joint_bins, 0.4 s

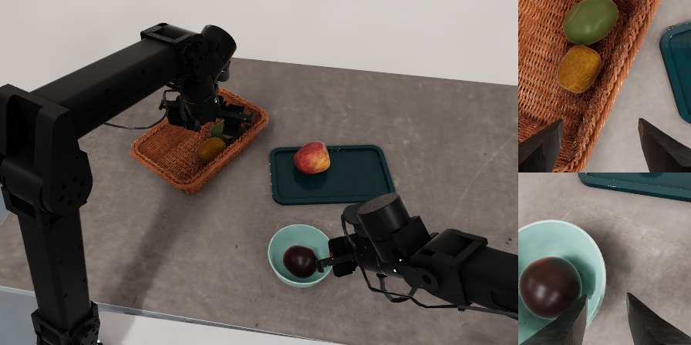R joints 45 69 32 -15 3 19, 226 -100 79, 46 39 -80, 45 -88 -17, 30. L joints -22 108 98 -60 -5 -13, 410 163 156, 32 -3 -95, -12 -99 0, 57. Camera -135 -2 722, 62 8 -78, 13 -99 0

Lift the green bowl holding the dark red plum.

126 158 126 160 127 127 81 128 128 128 128 128 128 161
